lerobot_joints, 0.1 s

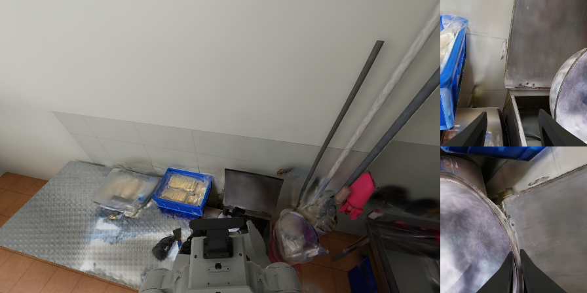R joints 14 -10 14 129 63 -36 59, 461 -97 226, 69 25 -68, 71 -44 55, 7. L joints -31 9 -7 -120 12 13 18, 425 91 179, 84 -50 -20, -46 -86 22, 48. Camera -94 -22 1424, 70 0 -71, -4 -100 -3
{"right_j1.pos": 13.9, "right_j2.pos": -10.2, "right_j3.pos": 14.5, "right_j4.pos": 128.6, "right_j5.pos": 63.3, "right_j6.pos": -35.6, "right_j7.pos": 58.5, "right_grip.pos": 8, "left_j1.pos": -30.5, "left_j2.pos": 8.9, "left_j3.pos": -7.3, "left_j4.pos": -119.5, "left_j5.pos": 11.9, "left_j6.pos": 13.2, "left_j7.pos": 17.7, "left_grip.pos": 54}

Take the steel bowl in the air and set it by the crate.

{"right_j1.pos": 8.8, "right_j2.pos": -7.8, "right_j3.pos": 16.2, "right_j4.pos": 125.5, "right_j5.pos": 61.7, "right_j6.pos": -35.7, "right_j7.pos": 60.9, "right_grip.pos": 0, "left_j1.pos": -30.2, "left_j2.pos": 9.3, "left_j3.pos": -7.8, "left_j4.pos": -118.9, "left_j5.pos": 12.2, "left_j6.pos": 12.3, "left_j7.pos": 18.9, "left_grip.pos": 55}
